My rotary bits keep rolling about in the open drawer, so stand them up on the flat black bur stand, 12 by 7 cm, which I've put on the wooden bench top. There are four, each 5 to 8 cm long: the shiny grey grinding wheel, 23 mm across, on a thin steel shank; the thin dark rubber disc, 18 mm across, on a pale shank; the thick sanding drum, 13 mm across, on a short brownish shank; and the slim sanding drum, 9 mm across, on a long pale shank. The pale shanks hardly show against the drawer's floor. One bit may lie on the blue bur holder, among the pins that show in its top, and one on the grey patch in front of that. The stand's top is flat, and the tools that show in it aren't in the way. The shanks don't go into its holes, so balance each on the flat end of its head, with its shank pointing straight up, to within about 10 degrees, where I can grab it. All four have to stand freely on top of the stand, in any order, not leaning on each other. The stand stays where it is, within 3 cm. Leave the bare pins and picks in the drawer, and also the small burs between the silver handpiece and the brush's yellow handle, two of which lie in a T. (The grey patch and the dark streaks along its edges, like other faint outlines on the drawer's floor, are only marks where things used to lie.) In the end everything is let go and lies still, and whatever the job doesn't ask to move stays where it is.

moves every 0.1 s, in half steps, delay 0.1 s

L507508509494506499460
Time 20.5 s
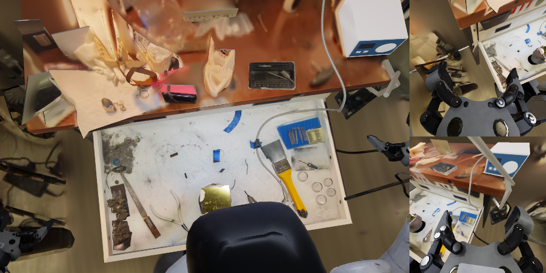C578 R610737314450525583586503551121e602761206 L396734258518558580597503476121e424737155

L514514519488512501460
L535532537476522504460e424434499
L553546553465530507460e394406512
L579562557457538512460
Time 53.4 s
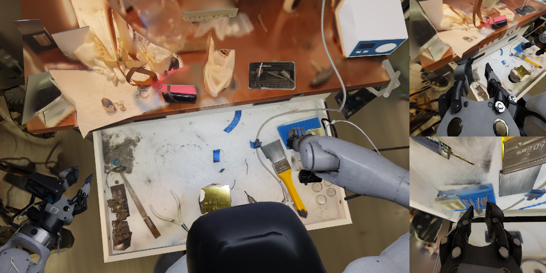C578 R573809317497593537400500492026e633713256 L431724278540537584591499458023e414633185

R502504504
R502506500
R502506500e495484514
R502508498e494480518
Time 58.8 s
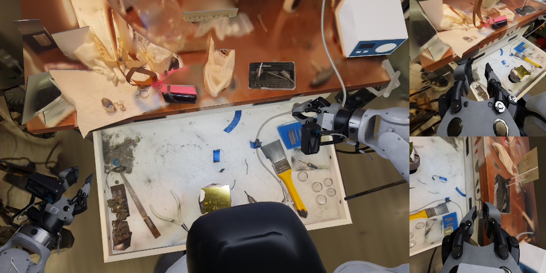C578 R553740321422552535499443582012e645698234 L431724278540537584591499458024e414633185

R478454564472534542490
R472466570470532541490
R469474573470532539490
R466484567468532537490
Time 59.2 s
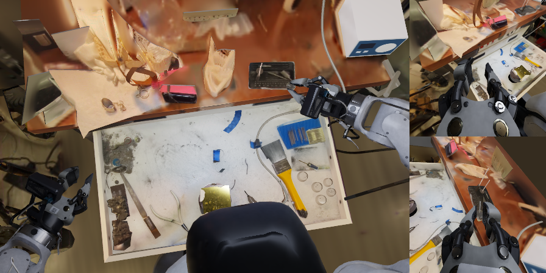C578 R548730335419534547536467587012e643698240 L431724278540537584591499458024e414633185

R464488561469530535490e480520546
R472498540473524528490e485522531
R482506522478518524490
R491518507487510513490
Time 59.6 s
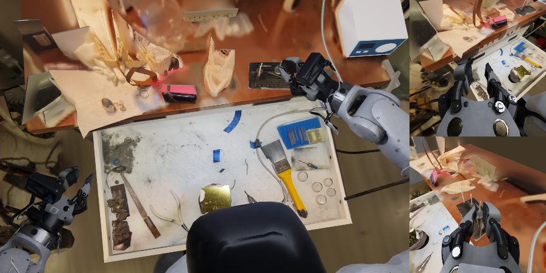C578 R543728346422527557558496581012e640700247 L431724278540537584591499458024e414633185

R496520502496504504490
R498514500
R498504500
hold
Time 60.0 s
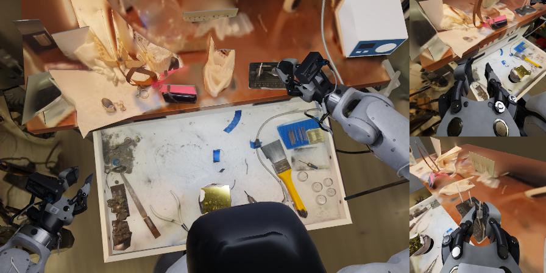C578 R542731346423526559561502579012e639701248 L431724278540537584591499458024e414633185

hold
R498500502504498500490
R496504502
R498510500
R500508500
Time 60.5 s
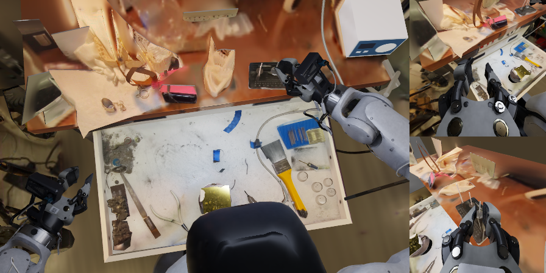C578 R542732346423525558560500580012e639701249 L431724278540537584591499458024e414633185

R500504500
R500504500
R500504500
R500506500
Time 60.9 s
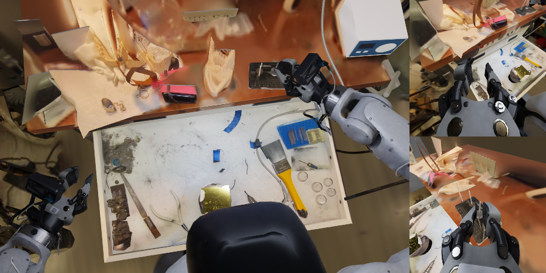C578 R542732346423525558560500580012e639701249 L431724278540537584591499458024e414633185

R500506500
R500504500
R500506500
R500508500
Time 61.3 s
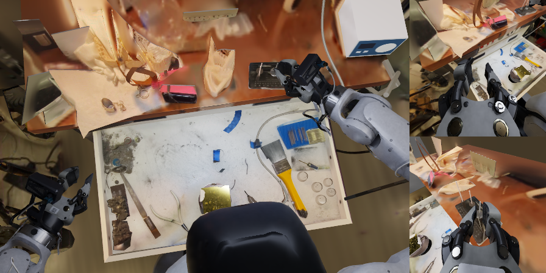C578 R542733346423525558560500580012e639701249 L431724278540537584591499458024e414633185

R502508500
R500500500
hold
hold
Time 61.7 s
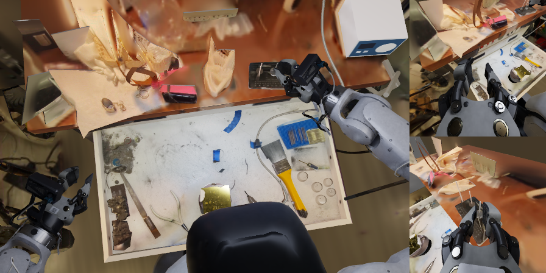C578 R541733346423525558560500580012e639701249 L431724278540537584591499458024e414633185

hold
hold
R500500500500500500516
R500500500502500500516
R500500500502500500513
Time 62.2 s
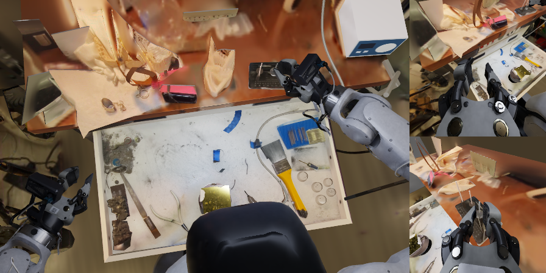C578 R541733346423525559560500580019e639701249 L431724278540537584591499458024e414633185

hold
hold
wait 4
R511494491
R524490482
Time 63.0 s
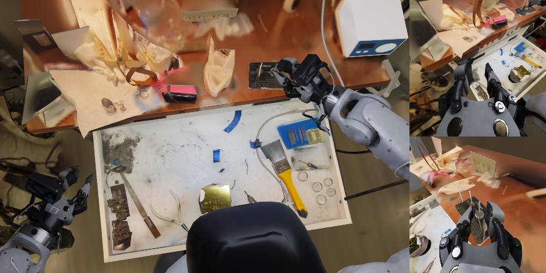C578 R542733346423525559560500580027e639701248 L431724278540537584591499458024e414633185

R546484460493498489500
R562478439486498477500
R562498419481496464500
R553530404478492456500
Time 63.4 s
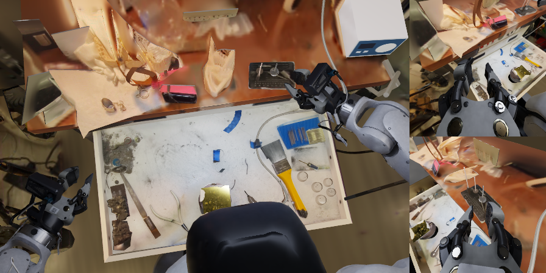C578 R551733335426539554559499581027e643699239 L431724278540537584591499458024e414633185

R540566411474490455500
R533584427474490459500
R528602434472490459500
R526614438472490457500
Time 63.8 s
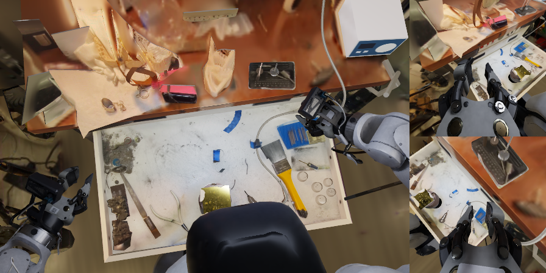C578 R560748318440570539553498585027e645698233 L431724278540537584591499458024e414633185

R525616444468490457500
R527616444464490457500
R535614451464490453500
R538614455462492450500e465542575
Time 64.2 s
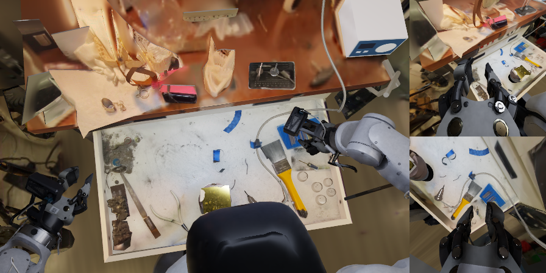C578 R567771307466593516547502588027e642700241 L431724278540537584591499458024e414633185

R544612462465496449500e454552580
R541612466467498449500
R543606466471498445500
R543598468475500445500
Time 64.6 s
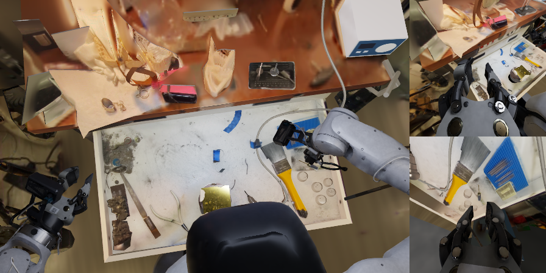C578 R578793299504600492547505588027e633708256 L431724278540537584591499458024e414633185

R528586474482500456500
R518576484489498467500
R505554492496498482500e458510536
R498538496497500494500e473494528
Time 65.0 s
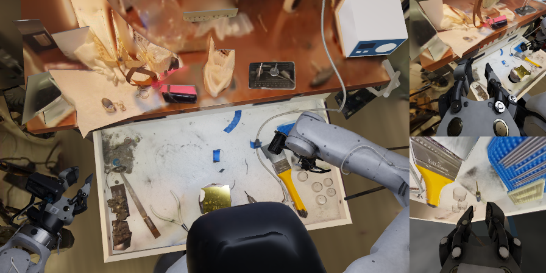C578 R584810295531593482548501588027e622716267 L431724278540537584591499458024e414633185

R499514506
R501502506
hold
hold
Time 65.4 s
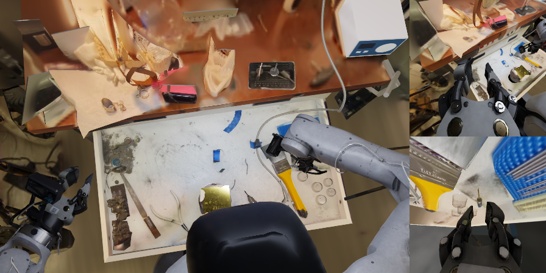C578 R584813295533592481548500588027e619715270 L431724278540537584591499458024e414633185

R498504502
R498508502
R498512500
R500514498e489484515
R500510498e488476517
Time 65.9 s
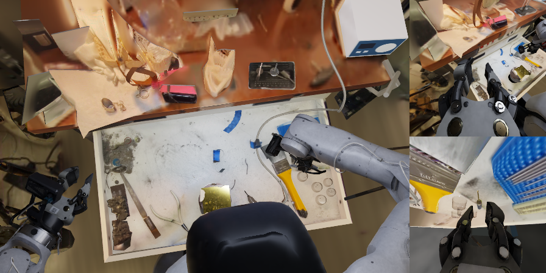C578 R583815295532593481549501587027e619715270 L431724278540537584591499458024e414633185

R503502506
R499504506
R500506502
R500508500e491484511
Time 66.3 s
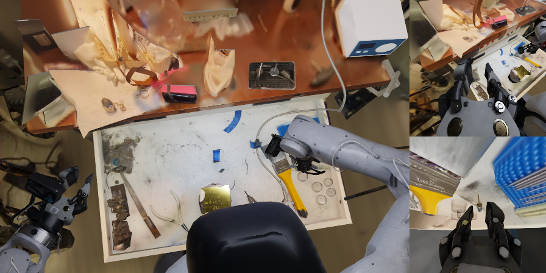C578 R584816295533593481548500588027e617713273 L431724278540537584591499458024e414633185

R500506500e489480515
R504500504
R500500504
R500504502
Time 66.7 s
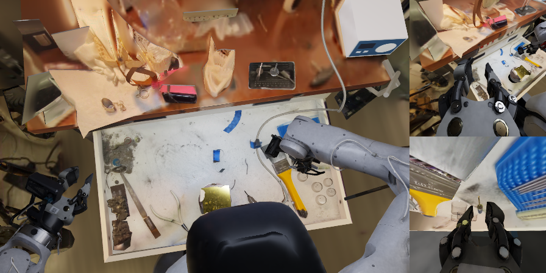C578 R584817295533593481548501588027e615711274 L431724278540537584591499458024e414633185

R500504502e491486511
R500504500e489482511
R502502504
R500500500
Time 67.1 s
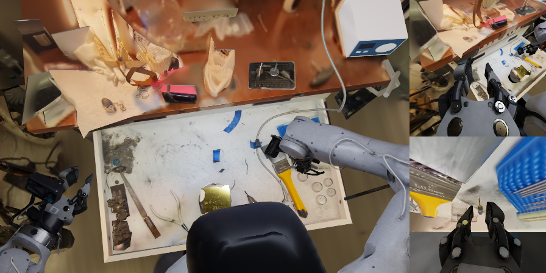C578 R583818294533593481548501588027e614709276 L431724278540537584591499458024e414633185

hold
R500498500
hold
hold
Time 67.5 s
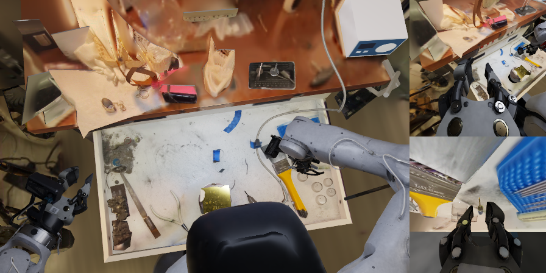C578 R583818294533592481548501588027e614709276 L431724278540537584591499458024e414633185

hold
R500498502500500500472
R500500500500500500472
R500500500500500500485
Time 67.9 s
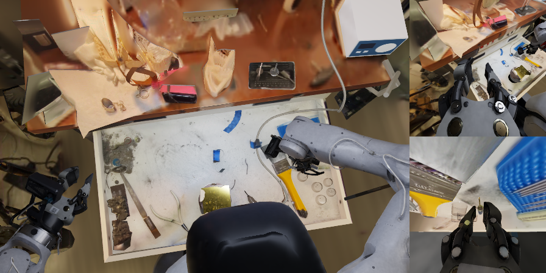C578 R583818294533593481548501588013e614709276 L431724278540537584591499458024e414633185

R500500500500500500490
R500500500500500500490
R500500500500500500490
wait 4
R500484500
R500470500
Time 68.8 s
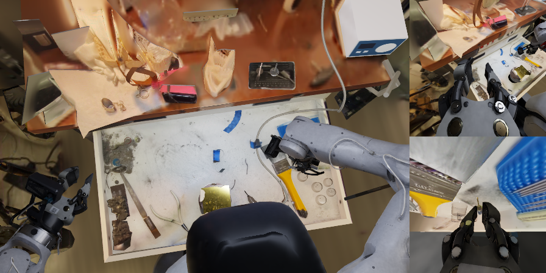C578 R583817294533592481548501588010e615708275 L431724278540537584591499458024e414633185

R493438507507500515490
R485412513515502530490
R473390528526504541490
R465380535530504547490
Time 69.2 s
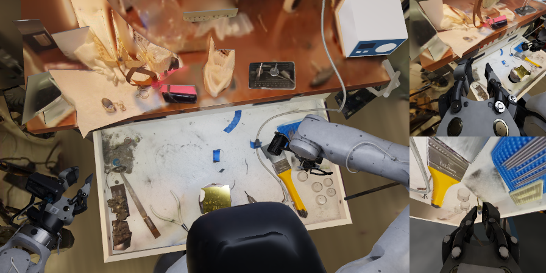C578 R581805295520597487548501588010e624702268 L431724278540537584591499458024e414633185

R460374539532504547490
R460376539532506545490
R458376540532504545490
R460378545532504543490
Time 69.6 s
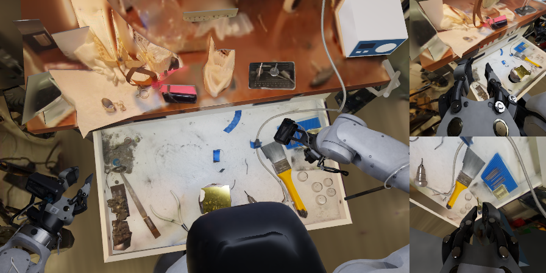C578 R572781302488599508550499587010e638696251 L431724278540537584591499458024e414633185

R463380553530506541490
R463382557528508541490
R464382563530508541490
R464384563530506541490
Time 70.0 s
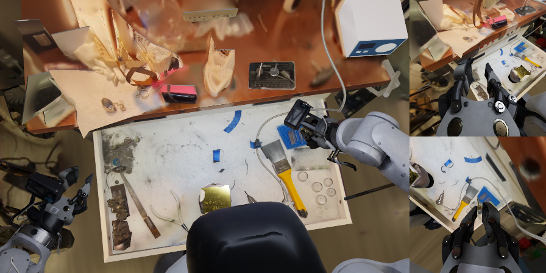C578 R564757313460587529554497584010e643696239 L431724278540537584591499458024e414633185

R466390569528506543490
R467394577528508545490
R464416585526508543490
R460434591525506538490
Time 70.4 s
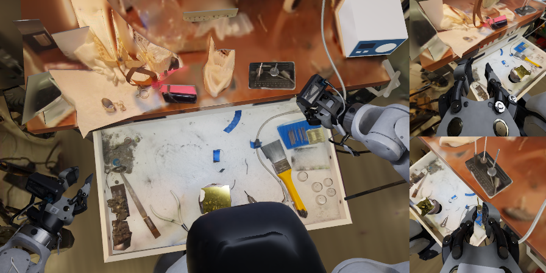C578 R555735328437562547559498581010e644696237 L431724278540537584591499458024e414633185

R466470569519502532490
R471492550515502530490e489516527
R488520523507500517490e495520514
R496534504
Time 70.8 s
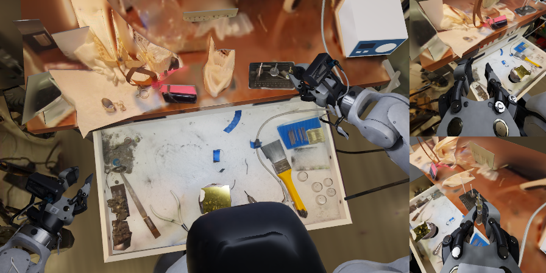C578 R549728341427539556561500579010e642696242 L431724278540537584591499458024e414633185

R500524498
R498506500
hold
hold
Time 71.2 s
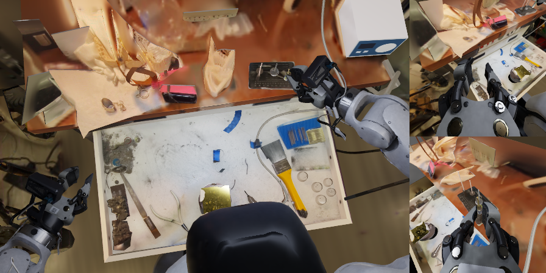C578 R549731341426538556561501579010e642698242 L431724278540537584591499458024e414633185

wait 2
R500504502
R500510502
R500510500
R500508498
R500504498
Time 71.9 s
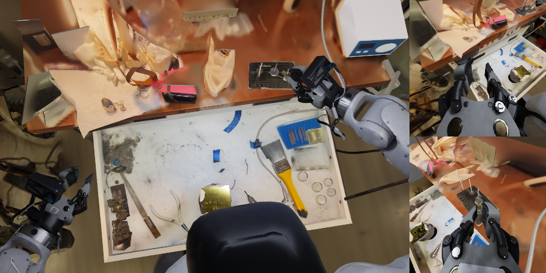C578 R549733341426538556561501579010e642698243 L431724278540537584591499458024e414633185

R500506498
R500506500
R500504500
R500504500
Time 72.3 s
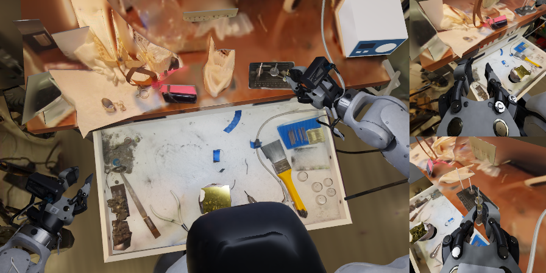C578 R549733341426538556561501579010e642698243 L431724278540537584591499458024e414633185

R500506500
R500506498
R500508498
R500510498
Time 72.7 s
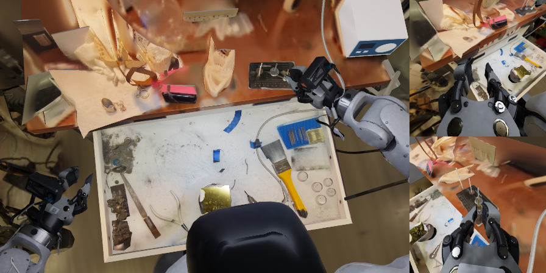C578 R549733341426537556561501579010e642698243 L431724278540537584591499458024e414633185

R500500500
R500500500500500500490
hold
hold
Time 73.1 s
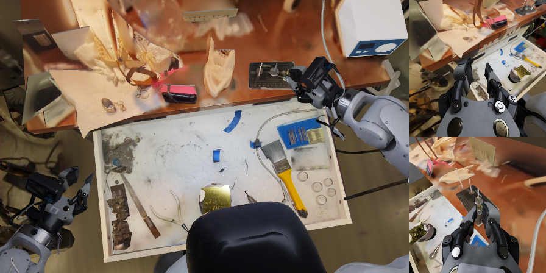C578 R549733341426537556561501579010e642698243 L431724278540537584591499458024e414633185

hold
hold
R500500500500500500516
R500500500500500500516
R500500500500500500514
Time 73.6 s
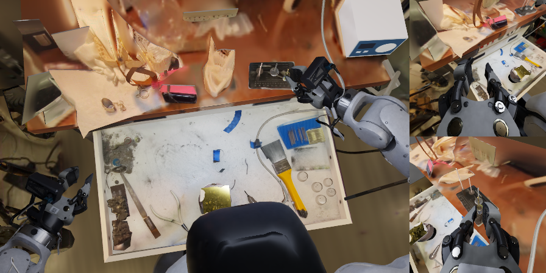C578 R549733341426537556561501579017e642698243 L431724278540537584591499458024e414633185

hold
hold
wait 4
R511492491
R524484482
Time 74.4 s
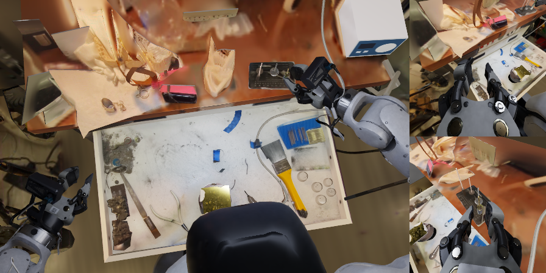C578 R549733341426537556561501580026e642698242 L431724278540537584591499458024e414633185

R552470463
R573460448
R579462449
R575468453
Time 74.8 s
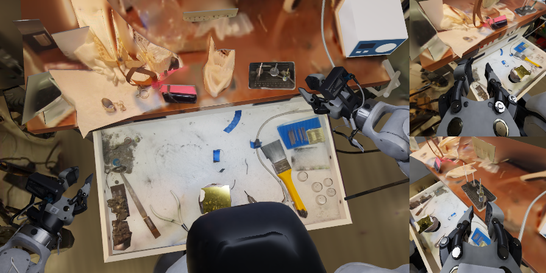C578 R559729332426538555560501580026e645698230 L431724278540537584591499458024e414633185

R553476467
R536482481
R515490491
R506494497
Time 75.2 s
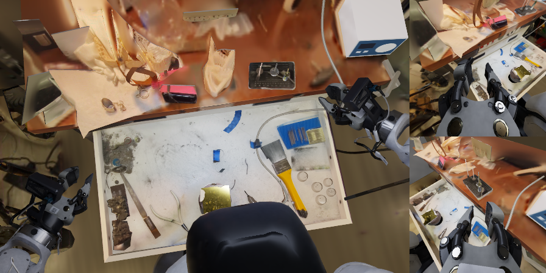C578 R568725326426538556561501579026e647698219 L431724278540537584591499458024e414633185

R500494498
R500496500
R498496500
R498496500
R500496502
hold
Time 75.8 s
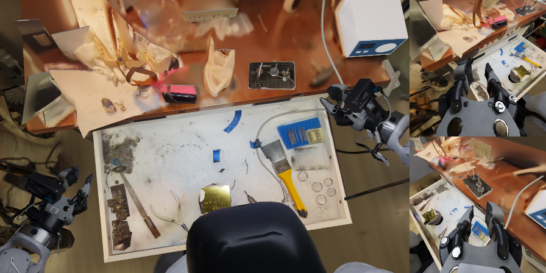C578 R568725326426537556561501579026e647698218 L431724278540537584591499458024e414633185

hold
hold
hold
hold
